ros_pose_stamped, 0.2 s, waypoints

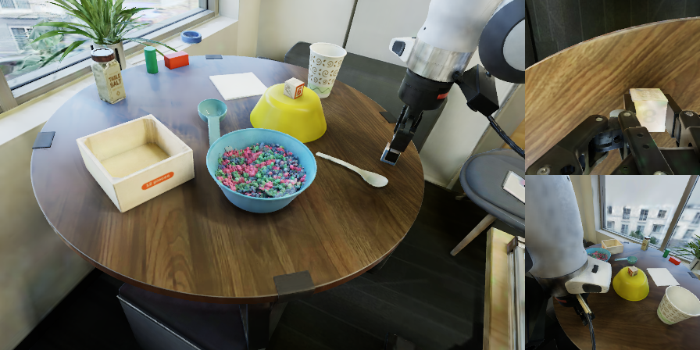R 421 -68 22, 0 -1 -100, -6 100 -1, 29. Camera 419 517 386, 33 -67 -67, -85 -51 10
pose: {position: {x: 0.4215, y: -0.0683, z: 0.0221}, orientation: {x: 0.031, y: -1.000, z: 0.003, w: 0.001}}
gripper: {position: 0.0291}

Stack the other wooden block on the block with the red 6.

pose: {position: {x: 0.4255, y: -0.0677, z: 0.0191}, orientation: {x: 0.039, y: -0.999, z: 0.000, w: -0.002}}
gripper: {position: 0.0000}
